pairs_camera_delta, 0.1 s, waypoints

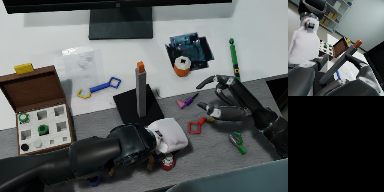R 125 1 689, -100 8 4, -9 -99 -12, 29, tips 3 88 173, 5 141 185, -7 91 119, -27 92 121, -46 95 119. L 63 151 797, -6 62 78, 88 -34 33, 16, tips 14 106 163, 16 148 169, 22 103 108, 41 105 108, 58 110 104. Camera 868, 0 -48 -88

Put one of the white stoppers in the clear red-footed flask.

R: position x=-2 y=+1 z=+2 rotation rx=+0.3 ry=+0.3 rz=-0.6 grip=+5 thumb thumb_x=+0 thumb_y=+1 thumb_z=+0 index index_x=+0 index_y=-1 index_z=+0 | L: position x=+3 y=+2 z=+7 rotation rx=+0.1 ry=+0.6 rz=-0.3 grip=-9 thumb thumb_x=+0 thumb_y=+0 thumb_z=+0
